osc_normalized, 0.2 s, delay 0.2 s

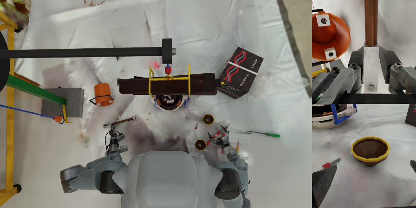R 244 -316 72, 83 41 -38, 45 -89 1, 101. L 268 414 38, 83 22 -52, -51 -11 -86, 20. Camera 127 -7 1591, 19 7 -98, 1 -100 -6

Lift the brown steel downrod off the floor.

[0.000, 0.000, 0.000, 0.000, 0.000, 0.000, -0.99, -0.002, 0.006, -0.029, -0.008, 0.001, 0.009, 1.00]
